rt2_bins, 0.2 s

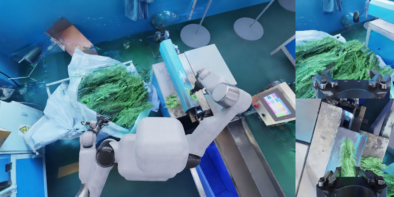R 453 -358 807, 0 1 -100, -60 80 0, 28. L 295 328 766, 78 -21 -60, -26 -96 -1, 88. Camera 26 12 1898, 33 0 -95, 2 -100 1

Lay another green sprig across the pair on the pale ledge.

0 129 128 127 128 127 128 255 128 128 128 128 128 128 0
